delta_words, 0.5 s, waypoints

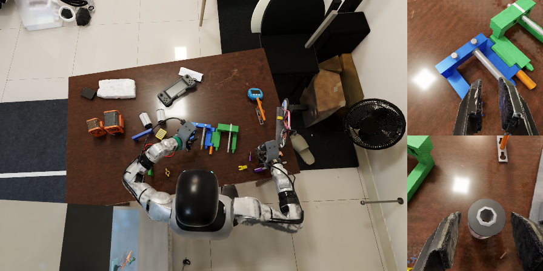R 270 1020 268, -17 57 81, 98 1 20, 56. L -52 979 314, 63 63 46, 59 0 -81, 20. Camera 1078, -1 95 31, 100 1 0

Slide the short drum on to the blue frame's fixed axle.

R left 2 down 9 away 5 tipright 1 open 1 L right 0 tipaway 0 open 1
